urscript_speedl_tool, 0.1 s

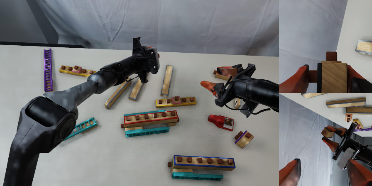R 223 521 398, -59 45 66, -71 10 -70, 56. L 45 611 576, 56 40 73, 19 79 -58, 42. Camera 758, 0 83 55, 100 0 0

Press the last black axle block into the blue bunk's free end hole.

speedl(in_tool([-0.001, -0.002, 0.003, 0.00, 0.00, 0.00]), a=5) # right
rq_move(109) # right
speedl(in_tool([0.189, 0.001, 0.007, 0.11, 0.62, 0.98]), a=5) # left
rq_move(255) # left
